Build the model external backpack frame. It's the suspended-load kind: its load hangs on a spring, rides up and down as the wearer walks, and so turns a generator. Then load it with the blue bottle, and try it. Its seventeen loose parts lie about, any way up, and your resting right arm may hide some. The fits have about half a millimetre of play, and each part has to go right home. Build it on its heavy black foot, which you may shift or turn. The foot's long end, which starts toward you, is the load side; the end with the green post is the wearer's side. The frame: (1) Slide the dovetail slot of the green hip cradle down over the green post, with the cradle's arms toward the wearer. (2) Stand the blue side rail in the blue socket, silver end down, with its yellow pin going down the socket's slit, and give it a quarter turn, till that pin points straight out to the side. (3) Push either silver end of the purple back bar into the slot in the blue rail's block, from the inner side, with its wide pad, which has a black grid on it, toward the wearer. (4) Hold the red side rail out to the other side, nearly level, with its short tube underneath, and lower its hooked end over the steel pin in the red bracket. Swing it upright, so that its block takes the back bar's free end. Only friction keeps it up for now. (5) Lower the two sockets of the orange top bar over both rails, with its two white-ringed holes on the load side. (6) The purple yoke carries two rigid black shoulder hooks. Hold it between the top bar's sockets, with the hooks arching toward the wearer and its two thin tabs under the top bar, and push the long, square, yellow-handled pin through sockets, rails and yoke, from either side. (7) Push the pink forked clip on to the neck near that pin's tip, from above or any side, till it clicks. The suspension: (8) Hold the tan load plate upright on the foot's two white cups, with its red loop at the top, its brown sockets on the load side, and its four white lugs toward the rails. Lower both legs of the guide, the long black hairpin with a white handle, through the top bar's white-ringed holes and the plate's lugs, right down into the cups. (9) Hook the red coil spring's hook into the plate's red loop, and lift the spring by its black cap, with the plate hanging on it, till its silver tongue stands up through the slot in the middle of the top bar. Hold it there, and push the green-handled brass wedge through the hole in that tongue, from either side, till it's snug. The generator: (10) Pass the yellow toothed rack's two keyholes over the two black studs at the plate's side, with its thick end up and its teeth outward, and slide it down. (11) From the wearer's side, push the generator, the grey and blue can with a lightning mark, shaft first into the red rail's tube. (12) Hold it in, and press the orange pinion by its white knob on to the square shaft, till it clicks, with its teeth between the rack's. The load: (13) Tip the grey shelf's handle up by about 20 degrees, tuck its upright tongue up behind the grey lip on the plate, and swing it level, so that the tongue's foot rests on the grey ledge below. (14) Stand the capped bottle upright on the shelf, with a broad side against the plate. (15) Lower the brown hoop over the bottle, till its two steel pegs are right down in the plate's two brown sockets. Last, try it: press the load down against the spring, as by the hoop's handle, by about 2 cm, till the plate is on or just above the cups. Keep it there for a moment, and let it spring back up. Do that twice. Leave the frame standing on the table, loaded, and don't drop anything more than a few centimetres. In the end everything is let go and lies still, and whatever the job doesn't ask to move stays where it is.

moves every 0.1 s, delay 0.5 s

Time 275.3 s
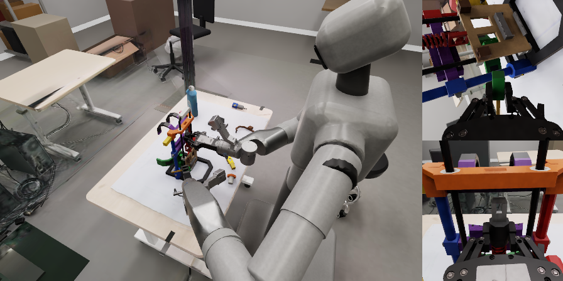C544 R474662422408501538538500592022e599663444 L474683396477547585516588456014e520617274

R499497500
R498493499
R498490499
R499489500
R500489501
R500489500
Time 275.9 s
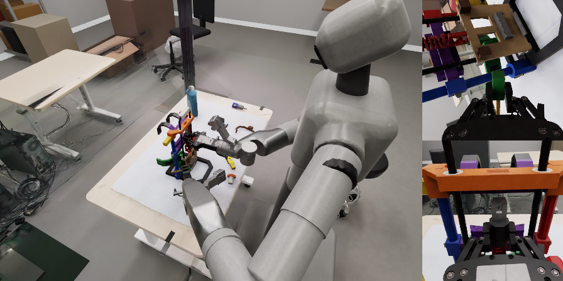C544 R473662422408501539539500592022e599664442 L474683396477547585516588456014e520617274

R500489501
R500488501
R500488501
R500488500
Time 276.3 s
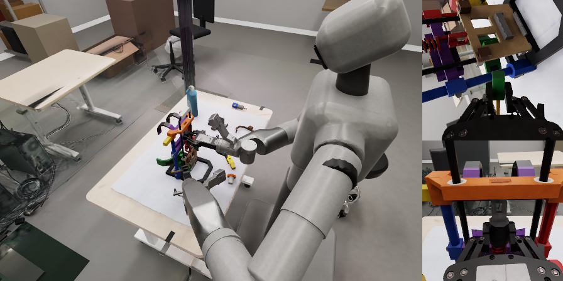C544 R473659421408501538538500592022e598664442 L474683396477547585516588456014e520617274

R500488500e500501495
R499488500e500501495
R500493500
R500496500
